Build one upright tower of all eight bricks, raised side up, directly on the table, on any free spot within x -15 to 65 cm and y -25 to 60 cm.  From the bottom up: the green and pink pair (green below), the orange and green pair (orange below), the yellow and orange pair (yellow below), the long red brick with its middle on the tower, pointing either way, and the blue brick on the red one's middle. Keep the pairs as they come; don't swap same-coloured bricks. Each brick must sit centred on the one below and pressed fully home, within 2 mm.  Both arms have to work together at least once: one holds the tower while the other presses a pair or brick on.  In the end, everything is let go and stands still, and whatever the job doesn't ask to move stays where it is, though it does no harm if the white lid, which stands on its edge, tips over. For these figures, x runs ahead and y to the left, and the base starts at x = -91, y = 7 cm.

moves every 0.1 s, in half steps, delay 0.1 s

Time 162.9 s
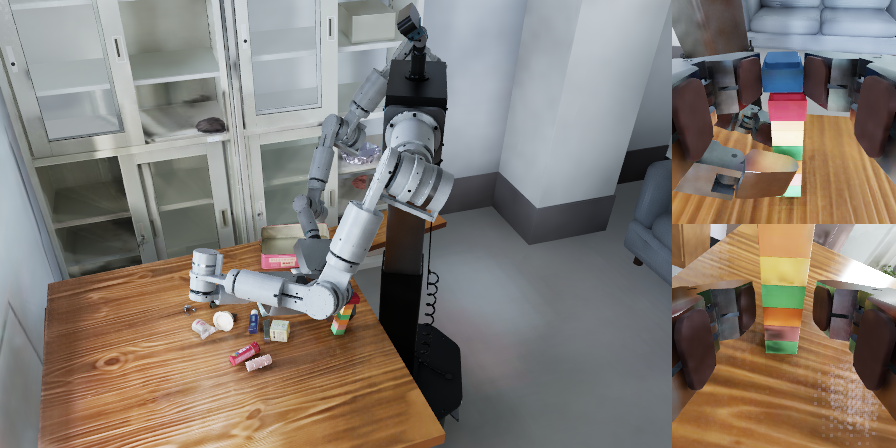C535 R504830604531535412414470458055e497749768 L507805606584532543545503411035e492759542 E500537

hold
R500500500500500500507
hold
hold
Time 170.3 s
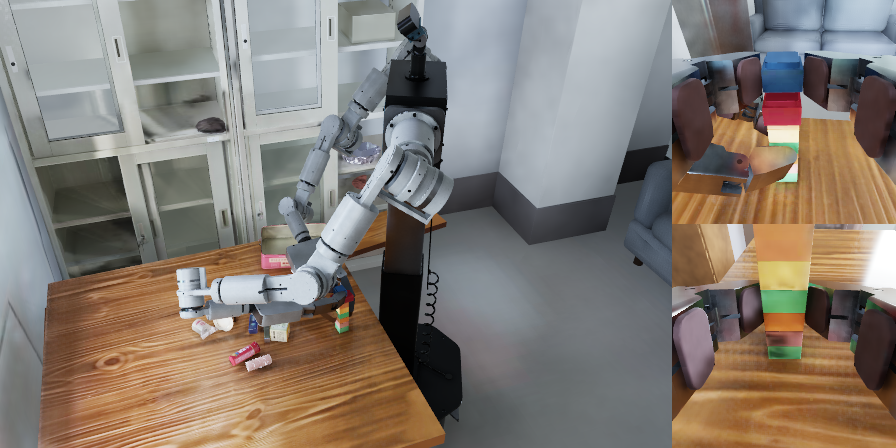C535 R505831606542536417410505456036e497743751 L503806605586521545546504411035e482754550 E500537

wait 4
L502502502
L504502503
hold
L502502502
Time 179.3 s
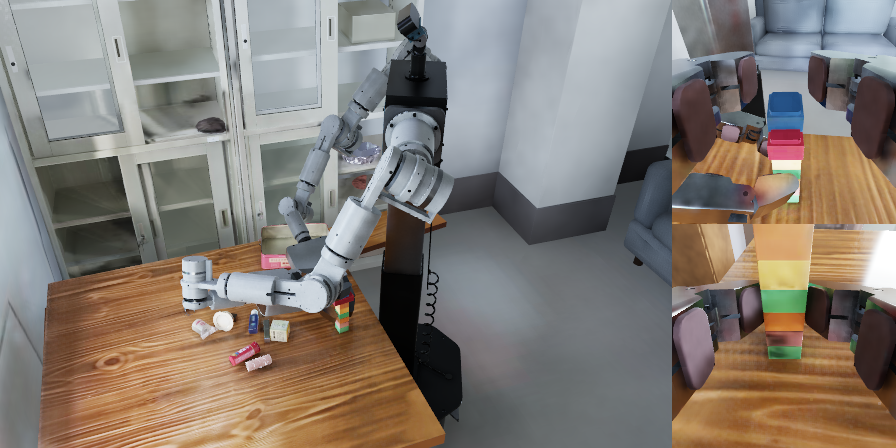C535 R505831606542536417410505456036e497743751 L505798607586521546546504411056e488757546 E500537

hold
hold
L500498500500500500461
L500498500500500500462
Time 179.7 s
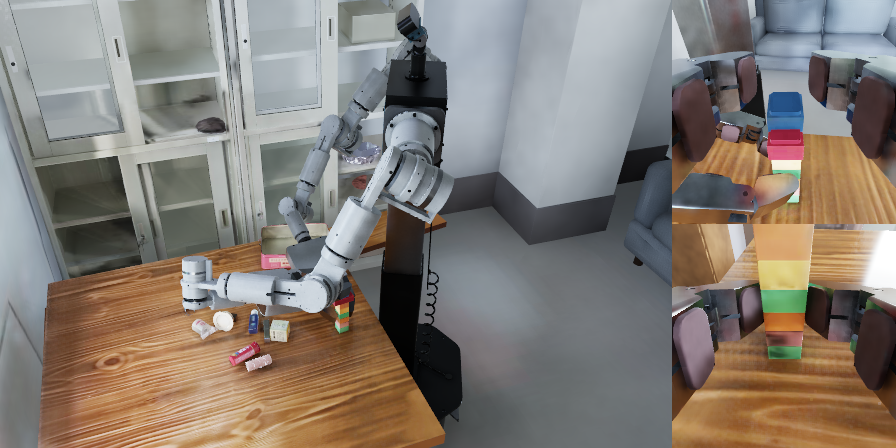C535 R505831606542536417410505456036e497743751 L505798607586521546546504411021e488757546 E500537

L500500500500500500495
hold
hold
hold
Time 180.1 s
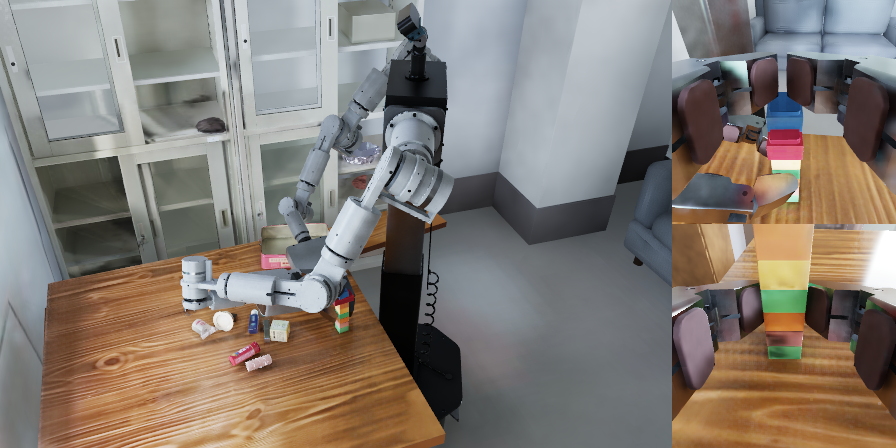C535 R505831606542536417410505456036e497743751 L505798607586521546546504411014e488757546 E500537

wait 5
L500502500
L500504500
hold
L500504500
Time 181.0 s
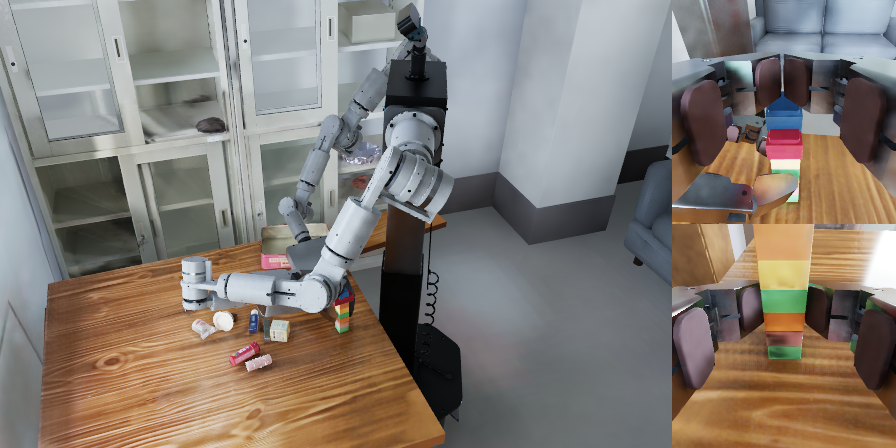C535 R505831606542536417410505456036e497743751 L505798607586521546546504411015e488757546 E500537

L500504500
hold
L500504500
L500504500
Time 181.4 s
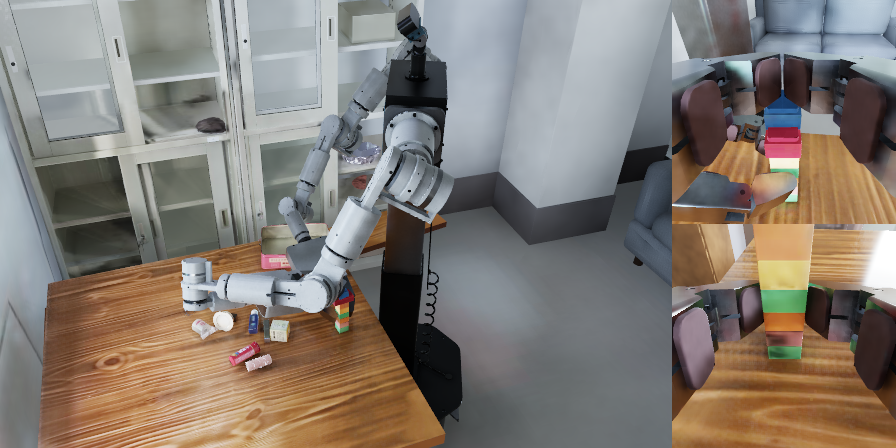C535 R505831606542536417410505456036e497743751 L505799606586521546546504411015e488757546 E500537

L500502502
L500504500
L500504500
hold
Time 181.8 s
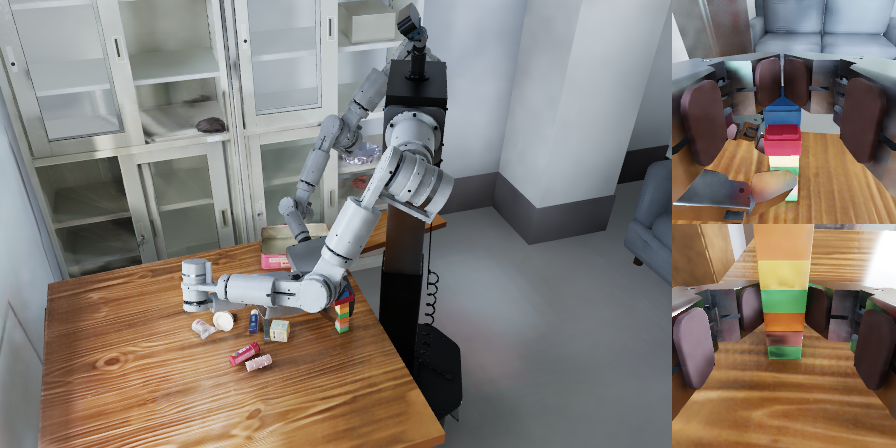C535 R505831606542536417410505456036e497743751 L505800606586521546546504411015e487757546 E500537

L500504500
L500504500
L500502500
L500504500
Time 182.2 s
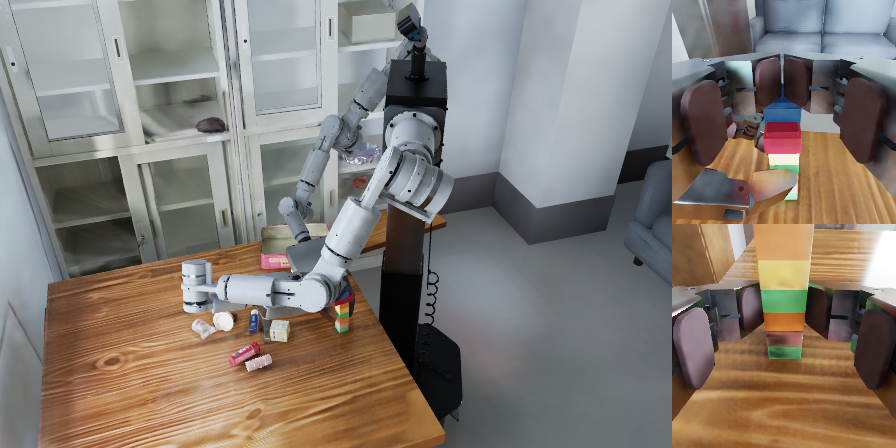C535 R505831606542536417410505456036e497743751 L505800606586521546546504411015e487757546 E500537

L500504500
hold
L500504500
L498506500
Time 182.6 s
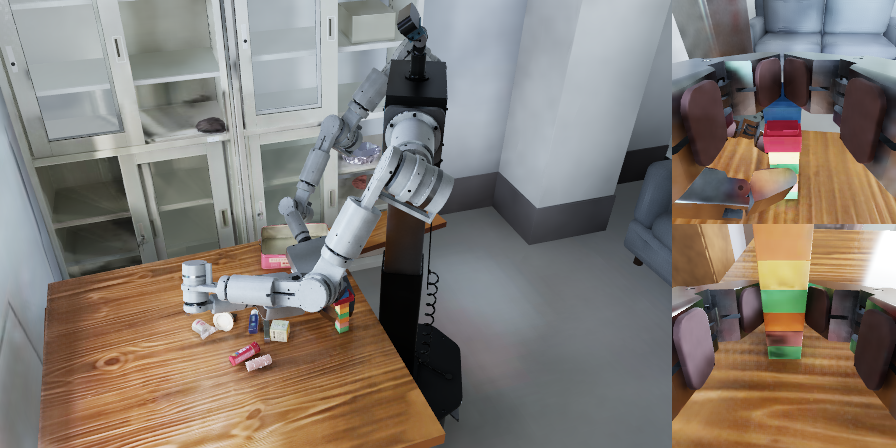C535 R505831606542536417410505456036e497743751 L505801606586521546546504411015e487757547 E500537

L500500500
L500500500
hold
hold
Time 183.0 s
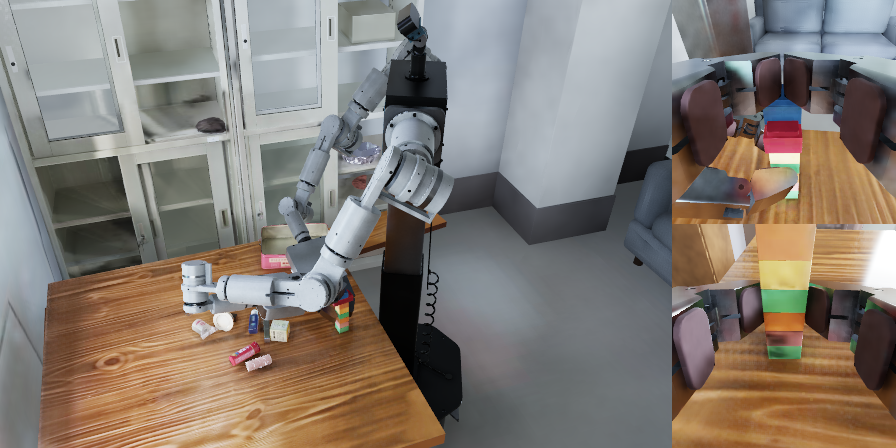C535 R505831606542536417410505456036e497743751 L505801606586521546546504411015e487757547 E500537

L500494500
L500488500
L500484500
L500480500
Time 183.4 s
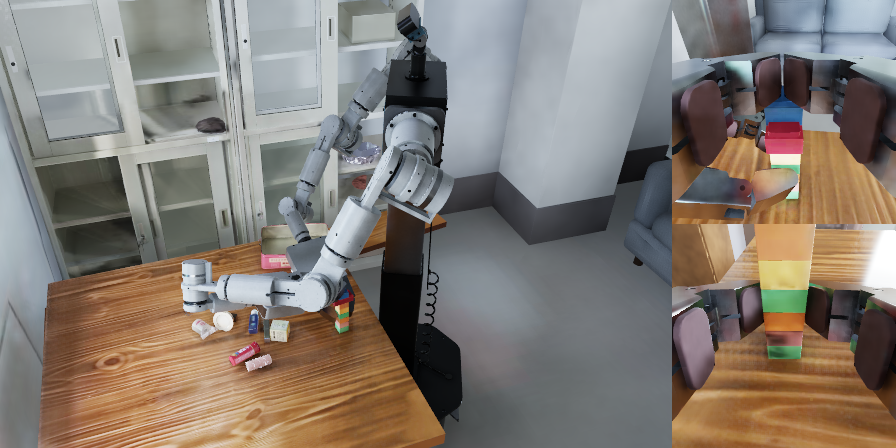C535 R505831606542536417410505456036e497743751 L505800607586521546546504411015e487757546 E500537

L500488500
hold
hold
hold
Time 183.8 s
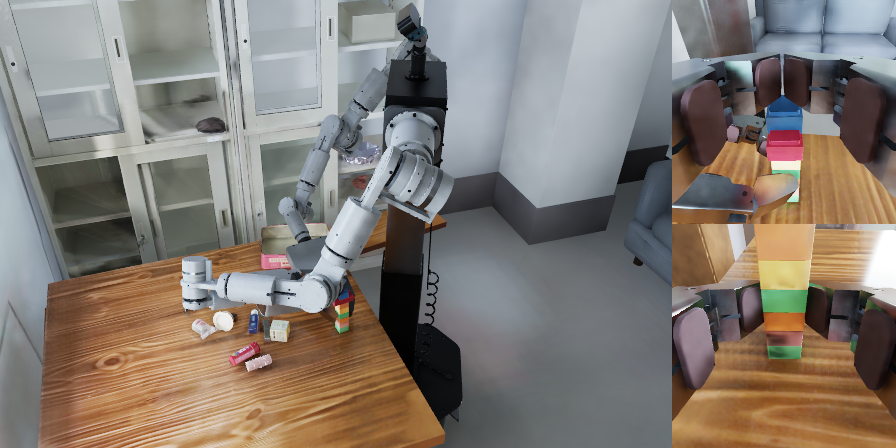C535 R505831606542536417410505456036e497743751 L505798607586521546546504411015e487756545 E500537

R498498504500500500540 L484494498492498503539
R497496506500500500540 L469488494482496504539
R492492515500500500540 L451486498471494510512
R487490524500500500528 L440490503463492512500
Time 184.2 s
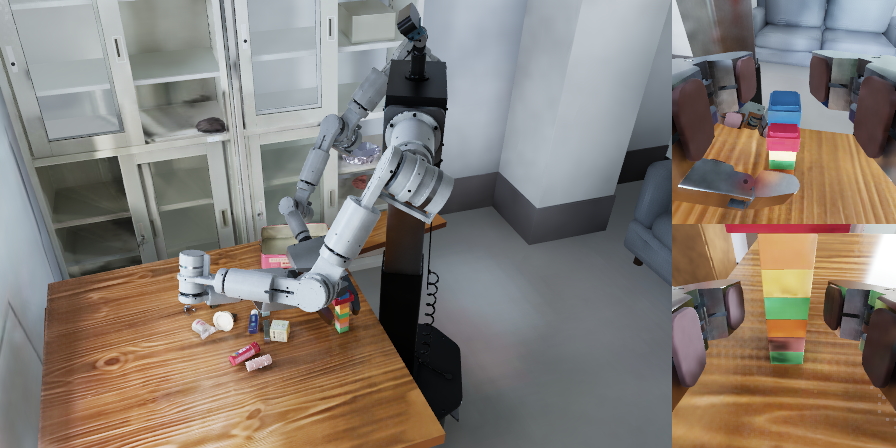C535 R505830606543536417411504455091e496741754 L499796606584530545549493413050e485754544 E500537

R480484539500500500511 L431496510459488515500
R477478547 L427500517457486515500
R476476551 L430506520457484515500
R476474553 L428508522458482517500
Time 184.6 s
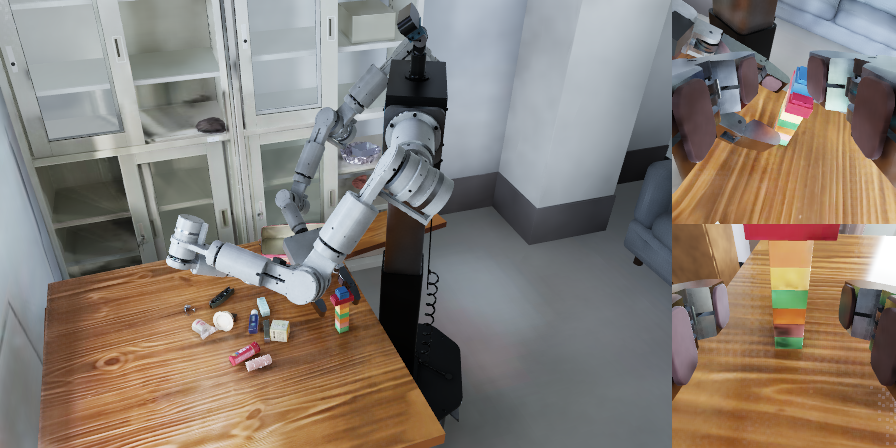C535 R502825615543536417411504455101e491739762 L485797609575552541560472425053e479747544 E500537

R480472551496502496500 L431512526460480517500
R484470550491502495500 L431516528460478517500
R490468552489500495500 L433520530460476519500
R494468551487500493500 L435520530462474520500
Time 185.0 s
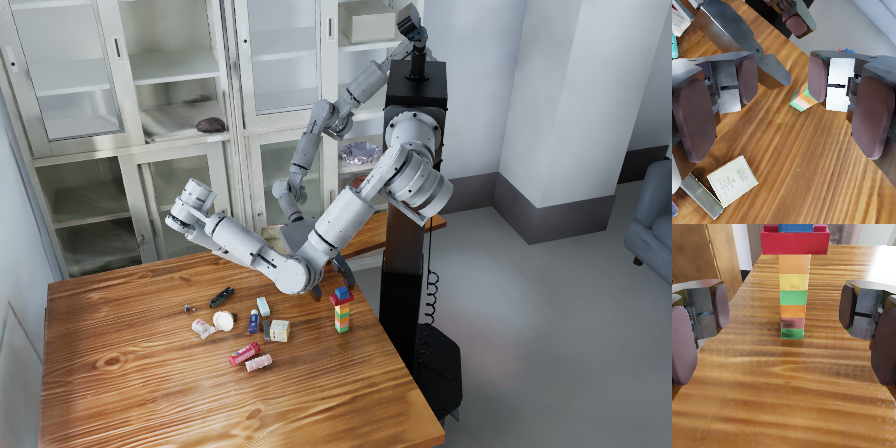C535 R499819626544530415411505455101e488737774 L470800615561572533576460448052e474742548 E500537

R500470548489502493500 L437522531464472520500
R505474544491502495500e498496549 L437526533464472520500
R508478535494500497500 L441528531468470522500
R509486529496500498500 L439528533469468524500
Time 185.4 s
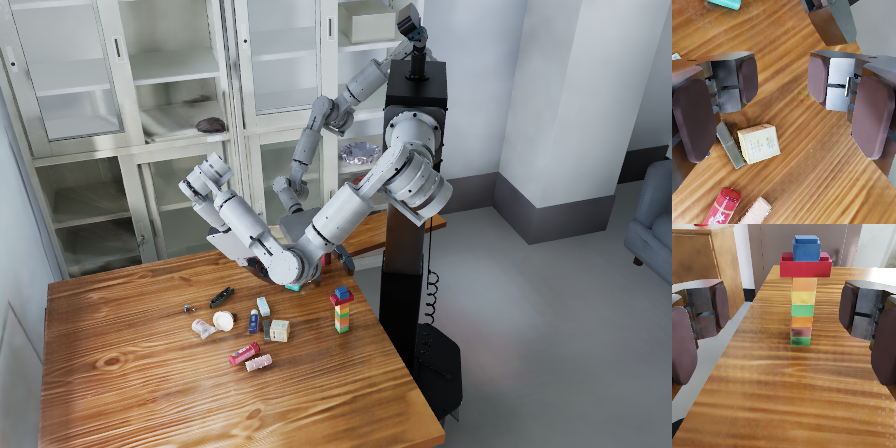C535 R499812634544522413410505456101e488737782 L456806621542588523590463479051e470741553 E500537

R506492515 L443532533471468524500
R501498506 L448536534473468525500
L449538532475466527500
L455542532477466527500
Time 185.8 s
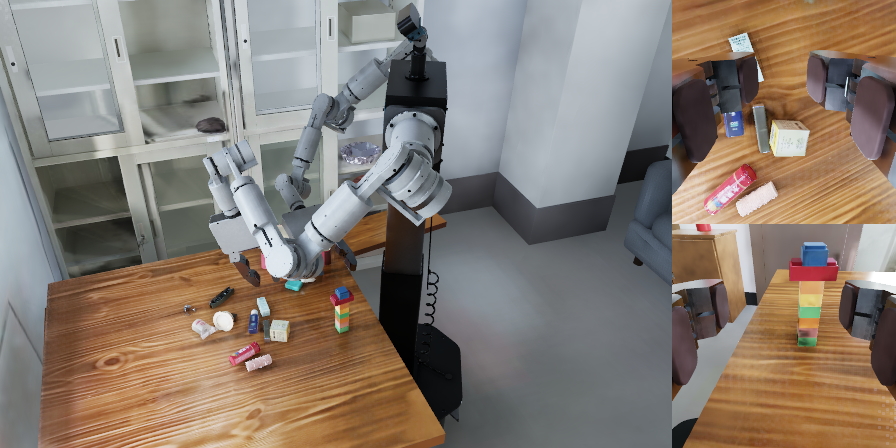C535 R500812636544521413410505456101e488737785 L443813627519597511597479511050e469743561 E500537

Re495490493 L467542526481470524500
Re495490493 L476542521484472522500
L489536511490480515500
L499530508493486511500
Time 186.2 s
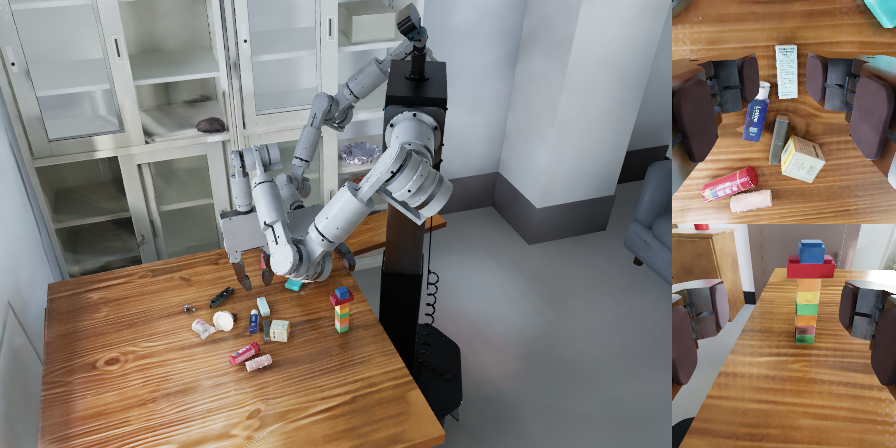C535 R499812637544522413410505456101e488736785 L437822631502600501595498532051e471747567 E500537

L500516502497492506500
L502504502
hold
hold
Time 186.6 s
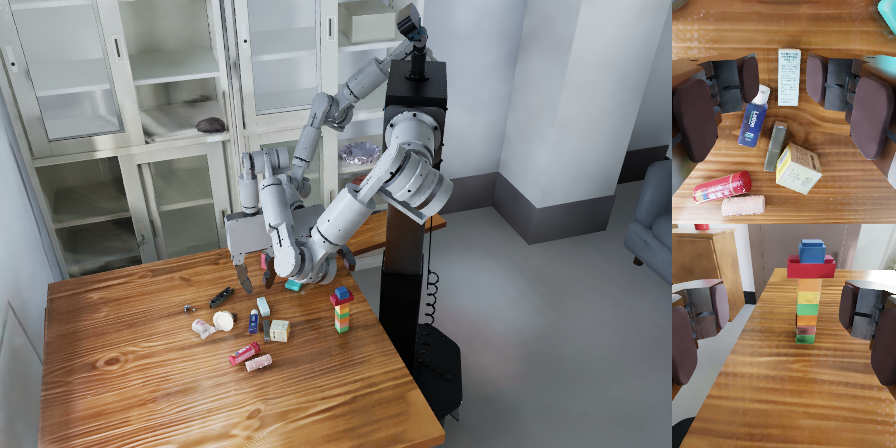C535 R499812637544522413410505456101e488736785 L437824632500600500594501535053e473750568 E500537

hold
hold
hold
hold
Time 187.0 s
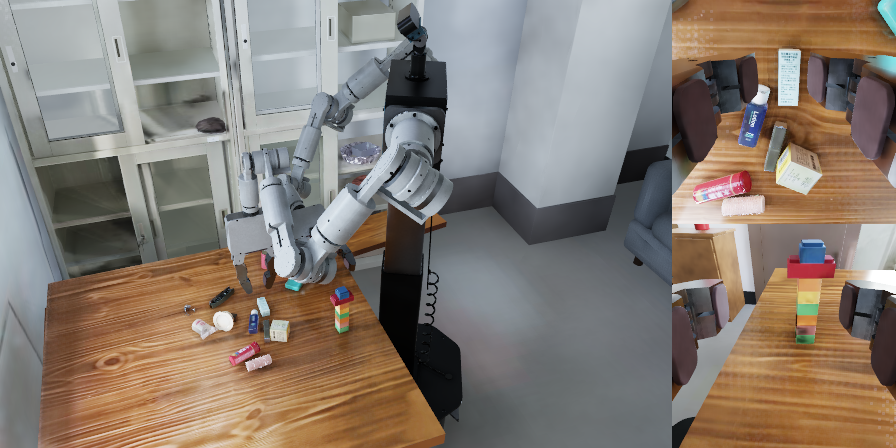C535 R499812637544522413410505456101e488736785 L437824632500600500594501535052e473750568 E500537

hold
hold
hold
hold
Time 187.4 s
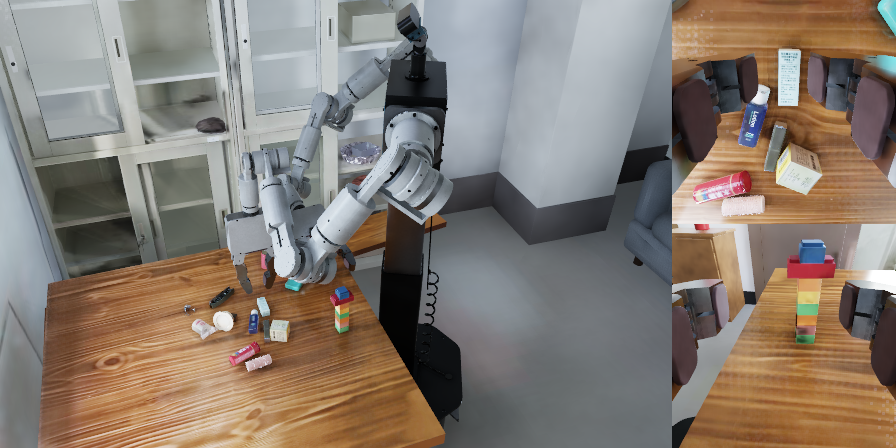C535 R499812637544522413410505456101e488736785 L437824632499600500594501535051e473750568 E500537

hold
hold
hold
hold
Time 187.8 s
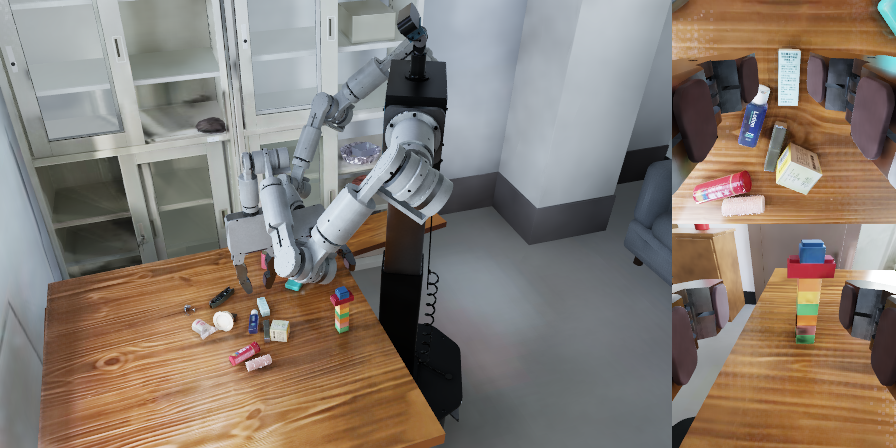C535 R499812637544522413410505456101e488736785 L437824632499600500594501535050e473750568 E500537

hold
hold
hold
hold
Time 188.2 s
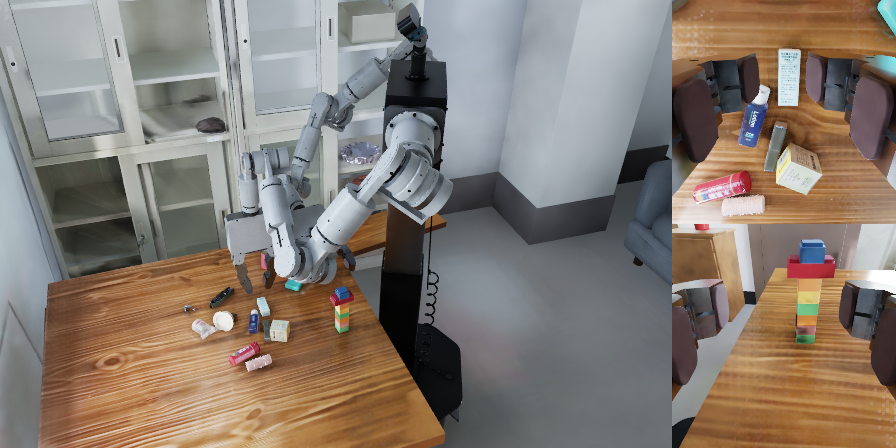C535 R499812637544522413410505456101e488736785 L437824632499600500594501535051e473750568 E500537

hold
hold
hold
hold
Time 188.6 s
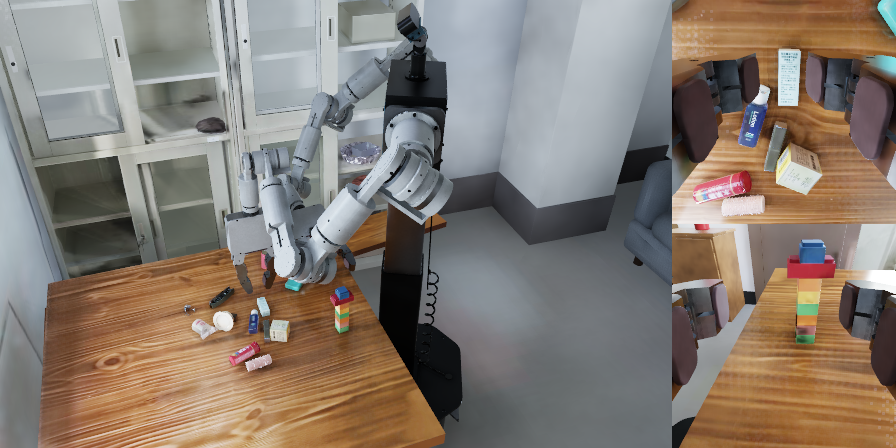C535 R499812637544522413410505456101e488736785 L437824632499600500594501535053e473750568 E500537

hold
hold
hold
hold
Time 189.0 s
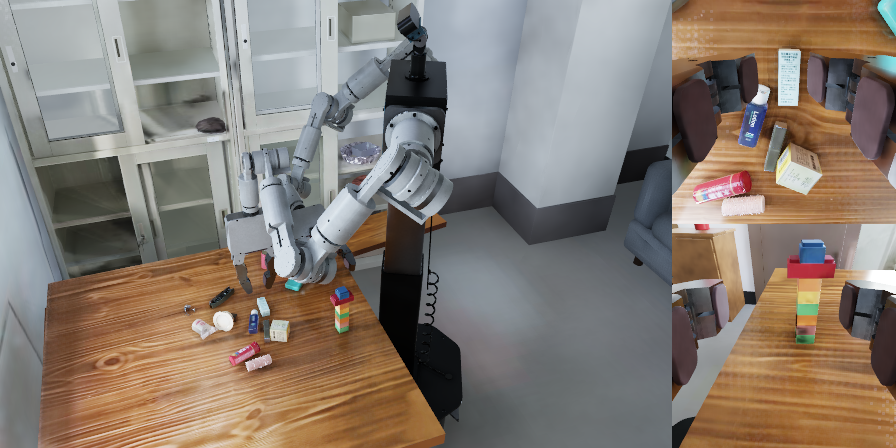C535 R499812637544522413410505456101e488736785 L437824632499600500594501535052e473750568 E500537

hold
hold
hold
hold
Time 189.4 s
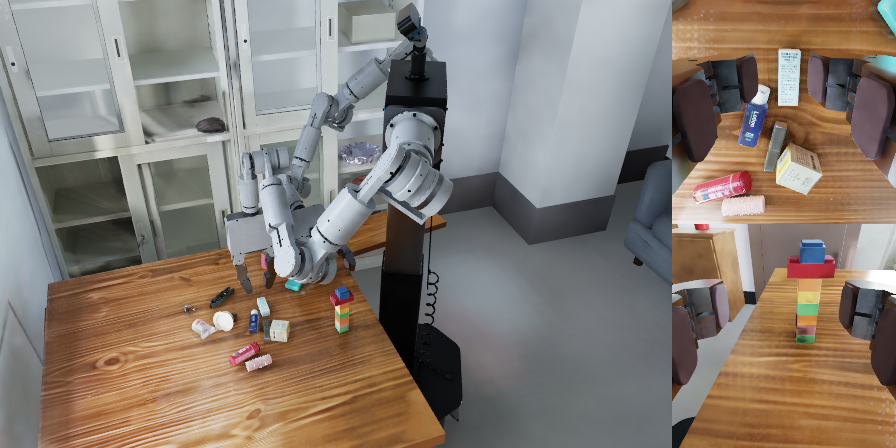C535 R499812637544522413410505456101e488736785 L437824632499600500594501535051e473750568 E500537

hold
hold
hold
hold
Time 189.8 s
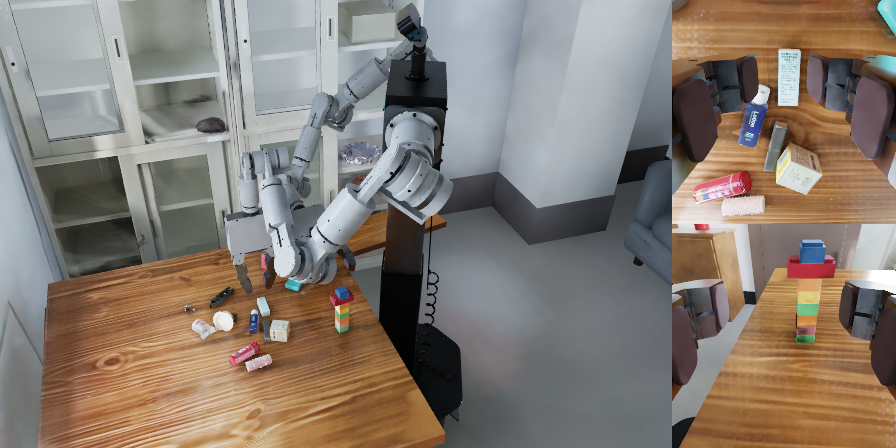C535 R499812637544522413410505456101e488736785 L437824632499600500594501535050e473750568 E500537

hold
hold
hold
hold
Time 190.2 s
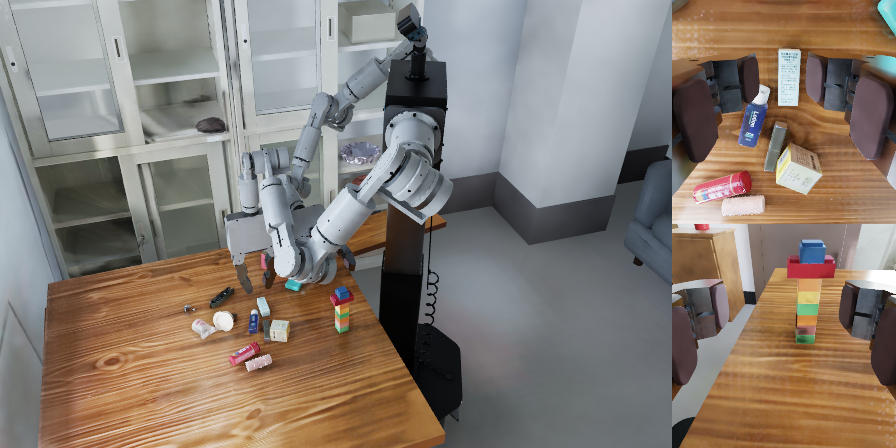C535 R499812637544522413410505456101e488736785 L437824632499600500594501535051e473750568 E500537

hold
hold
hold
hold
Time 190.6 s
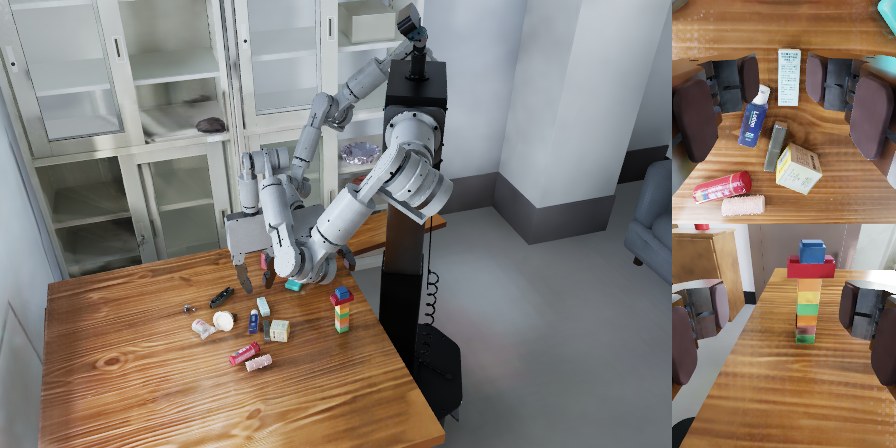C535 R499812637544522413410505456101e488736785 L437824632499600500594501535053e473750568 E500537

hold
hold
hold
hold
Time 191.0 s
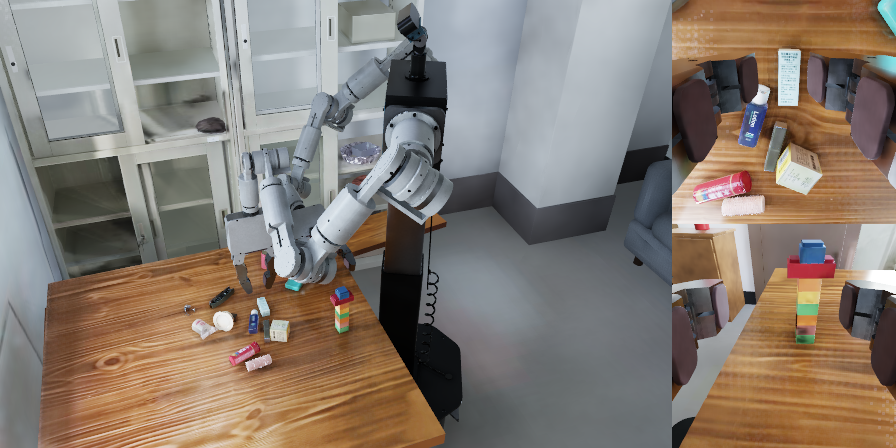C535 R499812637544522413410505456101e488736785 L437824632499600500594501535052e473750568 E500537

hold
hold
hold
hold
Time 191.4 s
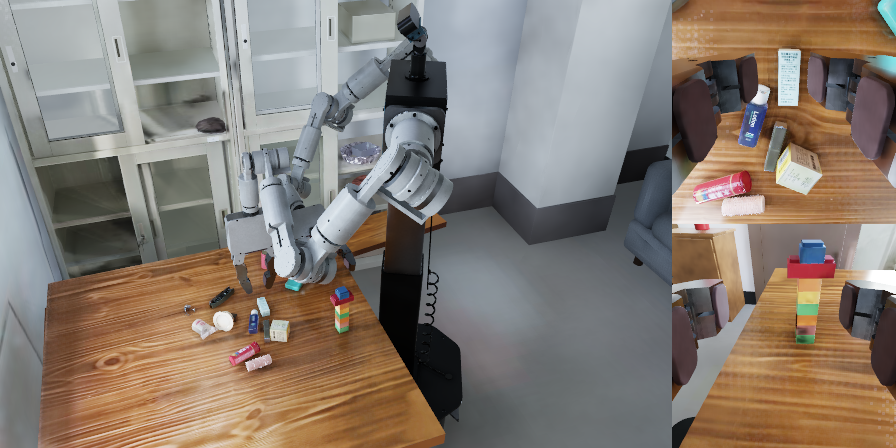C535 R499812637544522413410505456101e488736785 L437824632499600500594501535051e473750568 E500537

hold
hold
hold
hold
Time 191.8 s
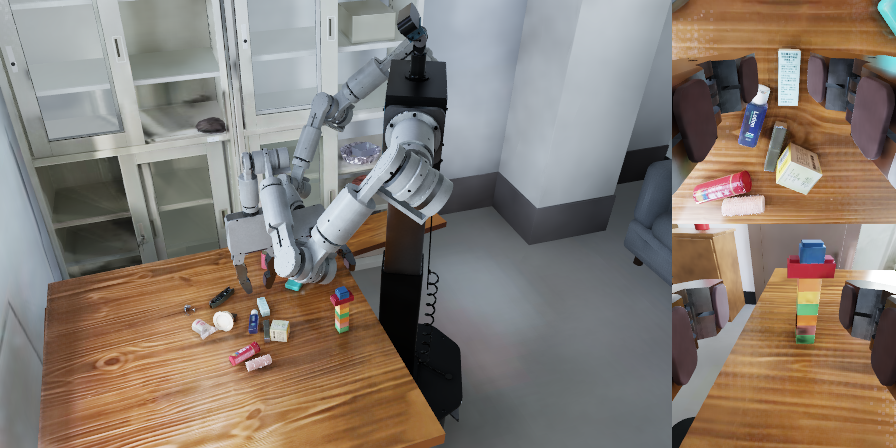C535 R499812637544522413410505456101e488736785 L437824632499600500594501535050e473750568 E500537

hold
hold
hold
hold
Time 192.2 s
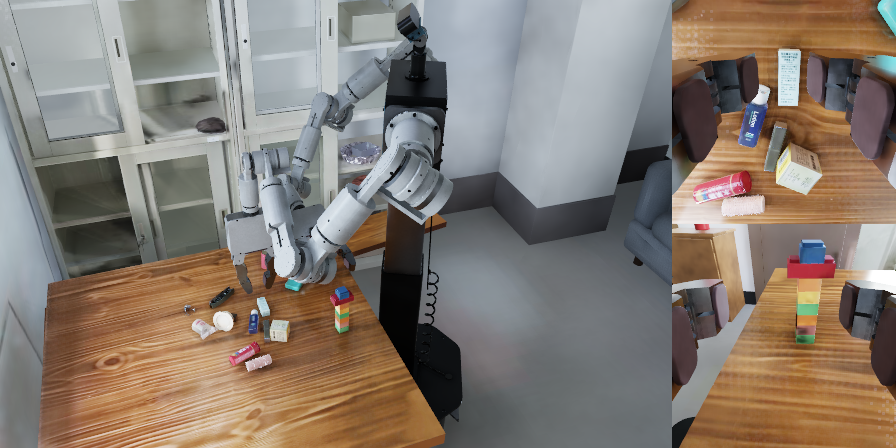C535 R499812637544522413410505456101e488736785 L437824632499600500594501535050e473750568 E500537

hold
hold
hold
hold
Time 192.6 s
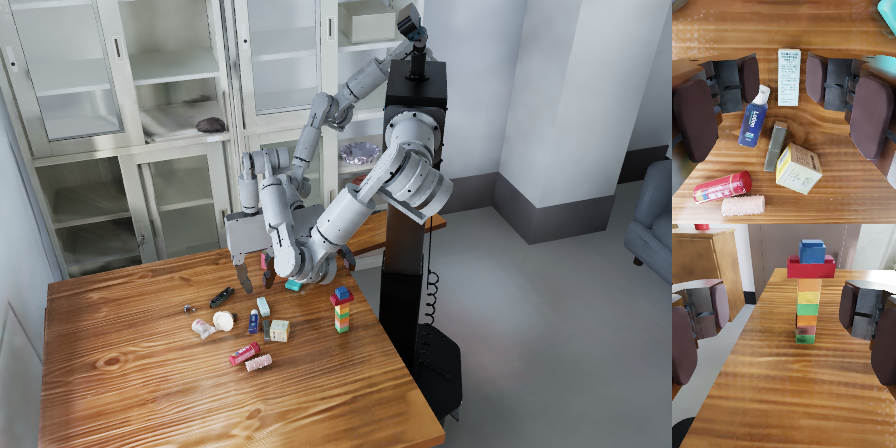C535 R499812637544522413410505456101e488736785 L437824632499600500594501535051e473750568 E500537

hold
hold
hold
hold
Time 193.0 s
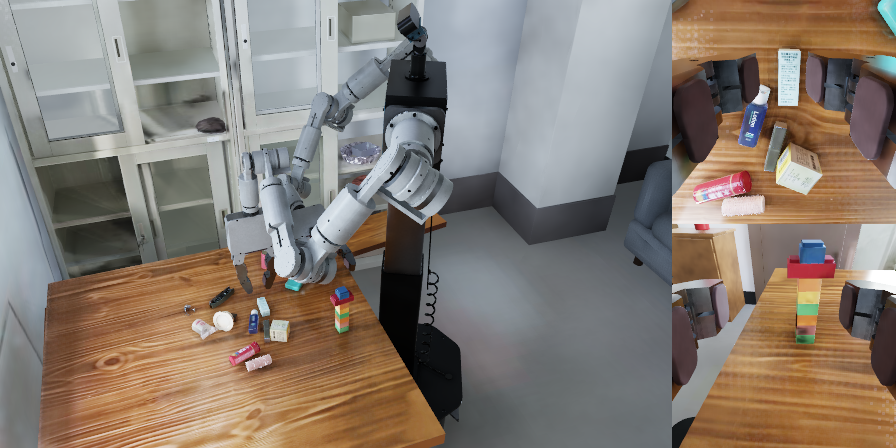C535 R499812637544522413410505456101e488736785 L437824632499600500594501535052e473750568 E500537

hold
hold
hold
hold
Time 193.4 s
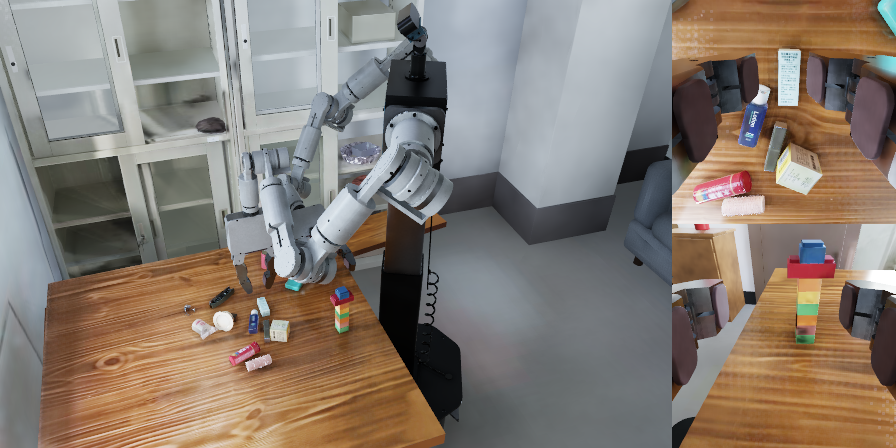C535 R499812637544522413410505456101e488736785 L437824632499600500594501535053e473750568 E500537

hold
hold
hold
hold
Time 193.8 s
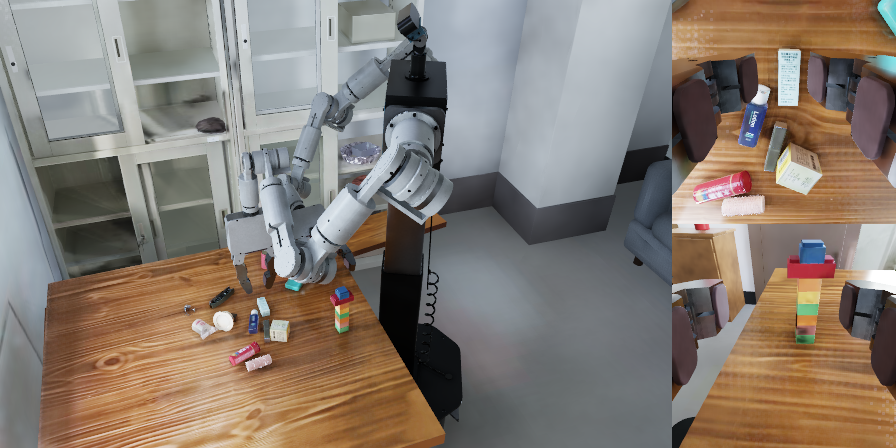C535 R499812637544522413410505456101e488736785 L437824632499600500594501535052e473750568 E500537

hold
hold
hold
hold
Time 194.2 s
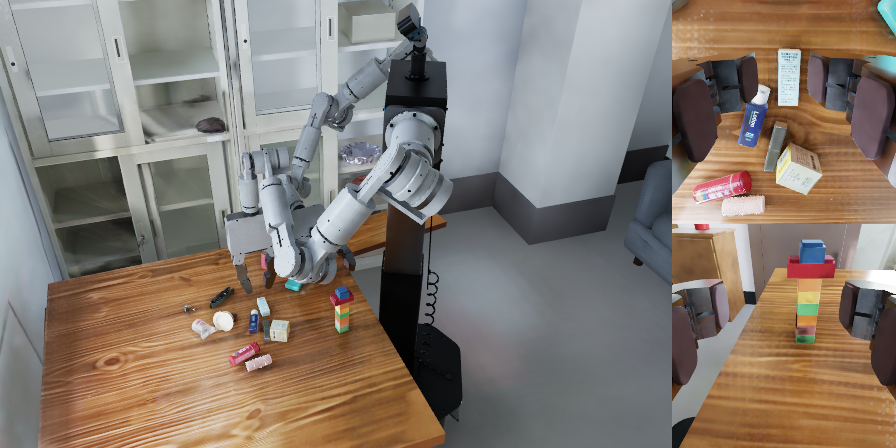C535 R499812637544522413410505456101e488736785 L437824632499600500594501535050e473750568 E500537

hold
hold
hold
hold
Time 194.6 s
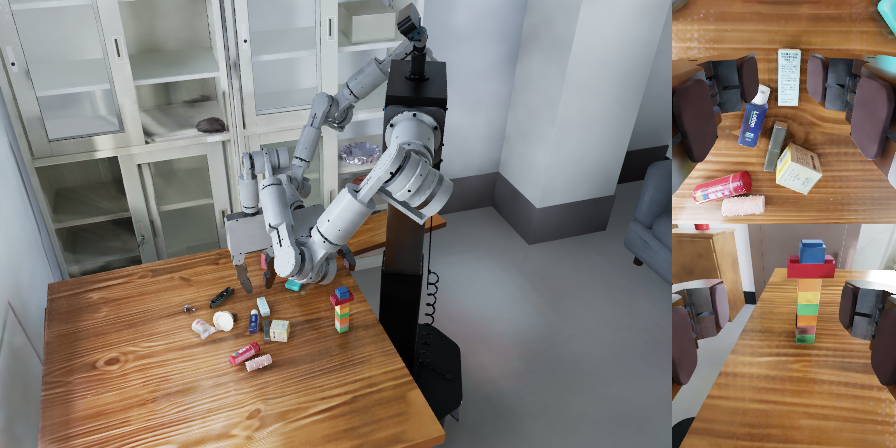C535 R499812637544522413410505456101e488736785 L437824632499600500594501535050e473750568 E500537

L506520499500500498496
L512538501
L510550501
L508556499e532536500
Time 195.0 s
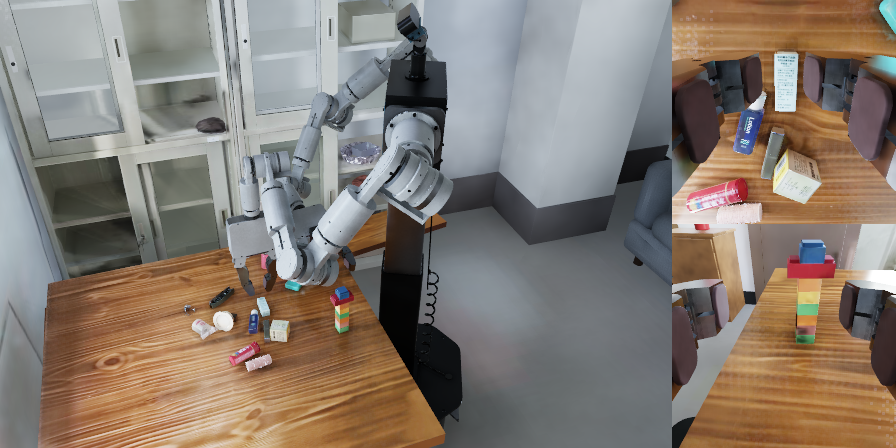C535 R499812637544522413410505456101e487736785 L438830633500600501594500535043e475752568 E500537

L506550497e531534506
L506542501
L504528500
L502518498
